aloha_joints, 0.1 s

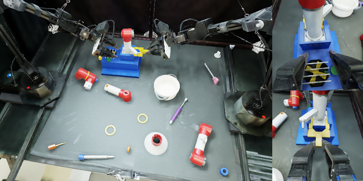R joints -42 17 26 98 38 -126, 226 -6 109, -5 87 -49, 100 7 2, 13. L joints 55 2 49 91 -41 -51, 216 151 91, 1 -81 -58, -100 -2 1, 48. Camera -426 -59 777, 53 9 -84, 15 -99 -2
[0.967, 0.031, 0.855, 1.581, -0.722, -0.898, 0.76, -0.728, 0.298, 0.451, 1.712, 0.660, -2.200, 0.21]

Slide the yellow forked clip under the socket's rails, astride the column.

[0.965, 0.040, 0.836, 1.573, -0.719, -0.893, 0.77, -0.728, 0.298, 0.451, 1.712, 0.660, -2.200, 0.00]
